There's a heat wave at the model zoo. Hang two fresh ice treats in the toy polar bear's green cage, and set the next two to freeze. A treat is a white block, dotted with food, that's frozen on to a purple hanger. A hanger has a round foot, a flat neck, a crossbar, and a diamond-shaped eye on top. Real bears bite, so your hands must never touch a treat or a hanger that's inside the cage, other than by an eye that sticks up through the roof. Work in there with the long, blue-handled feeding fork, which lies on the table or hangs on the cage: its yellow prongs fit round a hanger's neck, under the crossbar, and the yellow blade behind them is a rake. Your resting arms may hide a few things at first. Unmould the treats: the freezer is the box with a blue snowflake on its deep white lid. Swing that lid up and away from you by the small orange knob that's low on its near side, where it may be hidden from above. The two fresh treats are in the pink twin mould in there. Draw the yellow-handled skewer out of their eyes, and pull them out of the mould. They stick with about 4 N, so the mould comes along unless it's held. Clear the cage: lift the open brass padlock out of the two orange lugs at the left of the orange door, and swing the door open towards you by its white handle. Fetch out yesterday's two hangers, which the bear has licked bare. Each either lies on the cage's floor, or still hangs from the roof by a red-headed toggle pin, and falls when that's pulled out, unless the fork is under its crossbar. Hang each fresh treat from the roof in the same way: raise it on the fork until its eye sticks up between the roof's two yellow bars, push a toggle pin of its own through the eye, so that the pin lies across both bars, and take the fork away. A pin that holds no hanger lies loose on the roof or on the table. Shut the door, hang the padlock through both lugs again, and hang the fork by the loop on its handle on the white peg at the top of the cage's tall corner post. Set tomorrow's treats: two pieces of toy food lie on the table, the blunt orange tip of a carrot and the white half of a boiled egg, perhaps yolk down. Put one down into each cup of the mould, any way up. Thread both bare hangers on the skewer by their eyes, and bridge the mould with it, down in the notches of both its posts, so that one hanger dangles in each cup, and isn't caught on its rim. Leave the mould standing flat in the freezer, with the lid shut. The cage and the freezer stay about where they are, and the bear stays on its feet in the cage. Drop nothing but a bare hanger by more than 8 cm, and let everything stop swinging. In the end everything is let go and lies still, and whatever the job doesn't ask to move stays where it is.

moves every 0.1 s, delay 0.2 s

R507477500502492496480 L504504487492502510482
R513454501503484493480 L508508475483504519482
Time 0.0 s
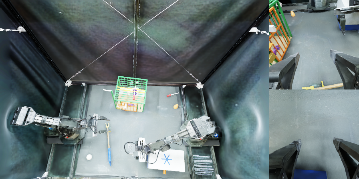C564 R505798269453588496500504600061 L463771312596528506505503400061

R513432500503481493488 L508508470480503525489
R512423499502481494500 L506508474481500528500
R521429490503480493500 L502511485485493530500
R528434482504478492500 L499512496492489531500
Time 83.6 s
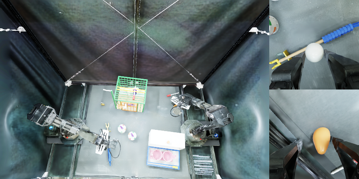C564 R596809359498600499414499551058 L459788284525597496475502403037

L536489520498507499500
L525492515499503500500
L526492513499504500500
L531491513498508499500
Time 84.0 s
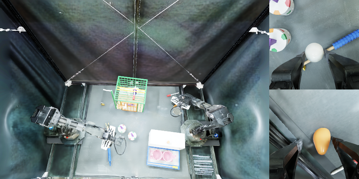C564 R596809359498600499414499551058 L469786290525597493466502406037

L537489517498509499500
L526491513498505499500
L527495502498507499500
L534498493498512499500
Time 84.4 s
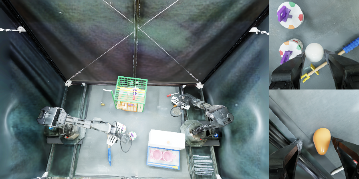C564 R596809359498600499414499551058 L478785295523597491455502411037

L533498492499512499500
L528501485499511499500
L526504477498511498500
L525506469498513498500
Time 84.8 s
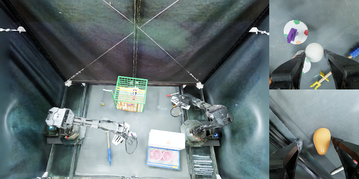C564 R596809359498600499414499551058 L489786294521597488443502418037

L523508464498514498500
L523508464498514498500
L522509465498514499500
L520512466498514498500
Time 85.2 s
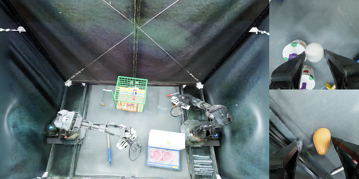C564 R596809359498600499414499551058 L497791284518597484430501429037

L516516468498514498500
L514515471498513498500
L510506480498508498500
L508505486498505498500
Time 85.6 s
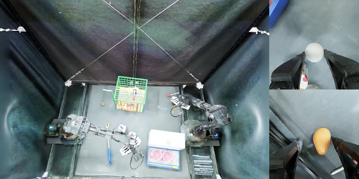C564 R596809359498600499414499551058 L502799274514597481418501443037

L507505489498503498500
L506507491498503498500
L506505490498503498500
L505499492498502498500
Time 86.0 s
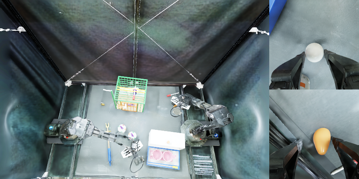C564 R596809359498600499414499551058 L504805270512597480413500450037

L504497494498500498500
L504497495498499497500
L504498496498500498500
L502500497
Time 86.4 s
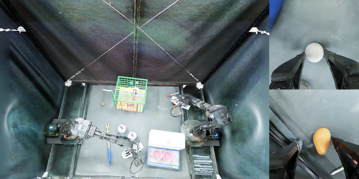C564 R596809359498600499414499551058 L505808268512597480412501452037

L502500497
L501501497
L501500497
L500499497
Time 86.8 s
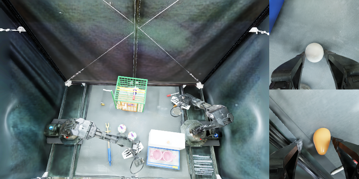C564 R596809359498600499414499551058 L506809268512597479412501453037

L499500498
L499500498
hold
L499500498
L499500498
L499500498
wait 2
R500500501500500500495 L499500499499499499514
R500500501500500500495 L499500499499499499514
R500500500500500500493 L498498499499499500509
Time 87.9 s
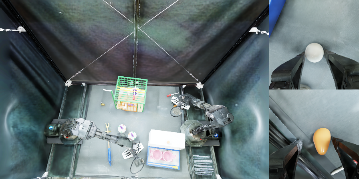C564 R596809359498600499414499551057 L506810267513597479412502453039

R500500500500500500493 L499496498
R500500500500500500493 L499496499
R500500501500500500493 L500496499
R500500500500500500493 L500495500
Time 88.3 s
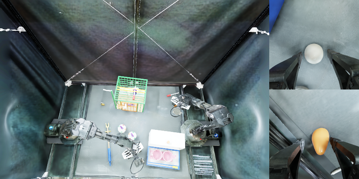C564 R596809359498600499414499551048 L506810267513597478412501452050

R500500501500500500493 L500496500
R500500500500500500493 L501496500
R500500501500500500493 L501496500
R500500500500500500493 L500497500
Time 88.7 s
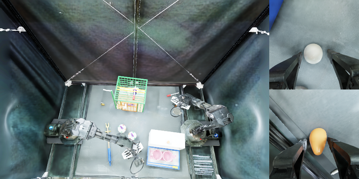C564 R596809359498600499414499551038 L505810267513597478412501452050

R500500500500501500493 L500498500
R500500500500500500495
R500500500500500500495
R500500500500500500506
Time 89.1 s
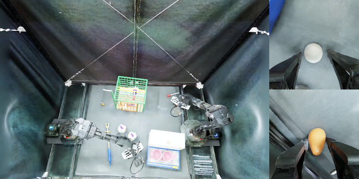C564 R596809359498600499414499551033 L506810267513597478412501452050

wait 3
L501484500
L501470500
L502473499
L493478503503502498500
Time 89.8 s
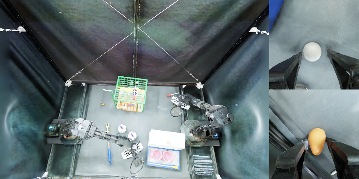C564 R596809359498600499414499551033 L505808267512597478412500452050

L481484509506504499500
R500492500 L470494513508507499500
R500483500 L465506514509507500500
R500477502 L463514516510507500500
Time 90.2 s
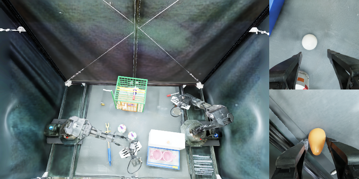C564 R596809359498600499414499551033 L500800269513598482411503455050

R500483503 L476511510507505500500
R499482503 L476509513507506501500
R499479502 L472507518509506501500
R498475502 L466507522511507501500
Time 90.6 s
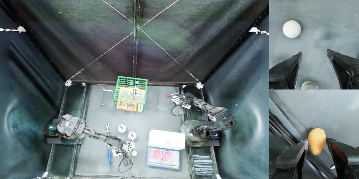C564 R597804358499600498414500551033 L489802273512599490408507463050

R498482502 L478505514507505501500
R498490503 L479501516507506501500
R498496503 L476497523509506502500
R498497503 L471494528510507502500
